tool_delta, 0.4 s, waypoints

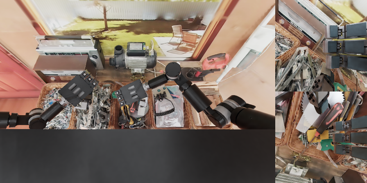R -12 757 319, 25 89 37, 93 -12 -34, 44, tips -112 -62 133, -110 -113 134, -86 -132 134, -63 -152 127. L -267 670 362, -26 83 48, 15 -46 87, 0, tips -114 76 122, -83 77 102, -58 93 106, -37 112 100. Base. Head 0 63. Camera 864, 1 89 45, 100 -1 0

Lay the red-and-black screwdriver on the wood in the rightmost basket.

R494495509500500500499t500500500i500500500m499499500r500500500 L506502523500501499500t500500501i499501501m499501499r500500500 B500500500 E500499
